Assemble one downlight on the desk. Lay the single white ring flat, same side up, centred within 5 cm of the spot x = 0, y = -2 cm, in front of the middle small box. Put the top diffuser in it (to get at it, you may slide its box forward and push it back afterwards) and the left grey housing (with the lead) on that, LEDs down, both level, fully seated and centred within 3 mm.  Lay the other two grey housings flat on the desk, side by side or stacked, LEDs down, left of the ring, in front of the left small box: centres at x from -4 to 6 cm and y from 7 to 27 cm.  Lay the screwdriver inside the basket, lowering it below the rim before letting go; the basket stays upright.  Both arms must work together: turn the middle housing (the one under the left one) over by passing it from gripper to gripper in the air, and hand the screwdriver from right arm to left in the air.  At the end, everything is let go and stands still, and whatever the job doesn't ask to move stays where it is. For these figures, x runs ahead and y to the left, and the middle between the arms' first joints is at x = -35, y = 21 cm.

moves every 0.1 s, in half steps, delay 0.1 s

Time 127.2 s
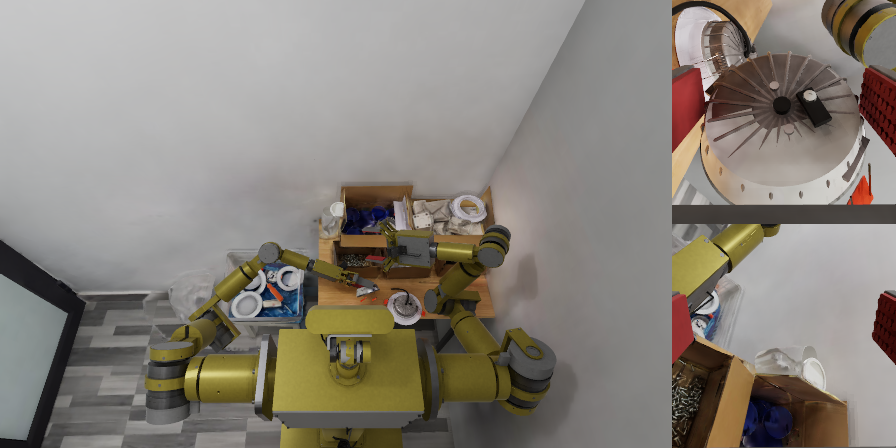C556 R522735395417543536487423562081e581770364 L534790384593525474515408463073e397786357

L499530502531502504500e503512488
L499518502518500503500e502506494
L501506498506500502500e501502498
hold
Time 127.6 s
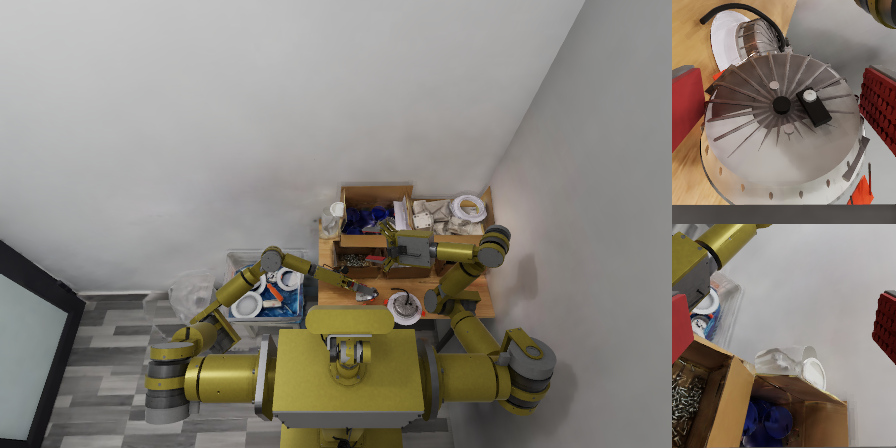C556 R522735395417543536487423562081e581770364 L534795384592533479517418446073e398789355

hold
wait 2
L502506496506504500500e503502499
L503520488524510504500e510504498
L506536481544516508500e518508494
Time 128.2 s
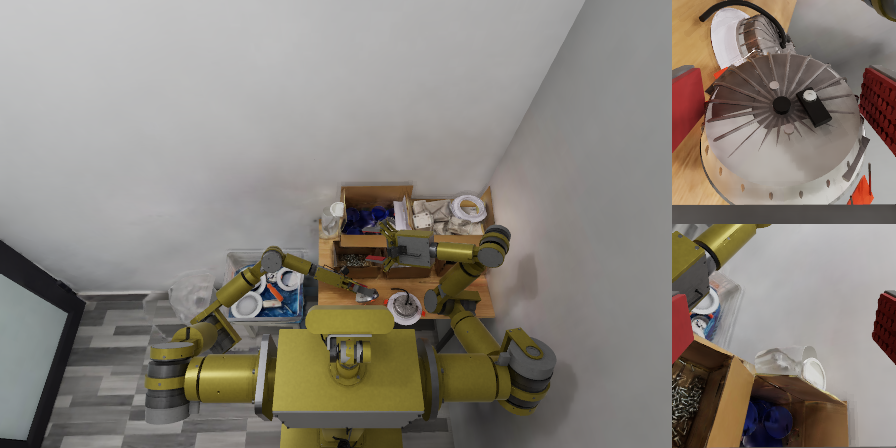C556 R522735395417543536487423562081e581770364 L534797383591535478516421441073e399789355

L507546477559522509500e525510491
L507546479567528511500e528512490
L506542485570530509500e532512490
L506532496568528509500e531512489
